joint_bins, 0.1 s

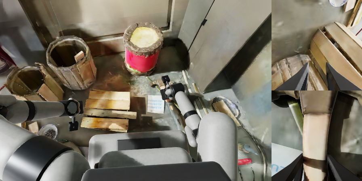R joints -2 17 -13 -83 13 57 -3, 463 -206 21, 34 7 -94, 20 -98 0, 34. L joints -72 53 -115 -96 -68 0 -58, 343 360 178, 30 57 -76, -23 82 52, 27. Camera 14 21 990, 45 -3 -89, -7 -100 0

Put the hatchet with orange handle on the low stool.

128 134 126 120 130 132 125 0 137 131 133 133 126 110 130 75
